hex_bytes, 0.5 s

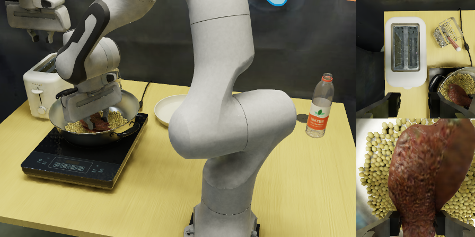R -246 651 974, 16 96 -22, 63 7 78, 37. L -436 453 1160, 0 100 0, 97 0 -24, 35. Camera 745, 0 55 84, 100 0 0

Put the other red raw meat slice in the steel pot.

8037FE7FD8008008004AF8008008008008008008AA
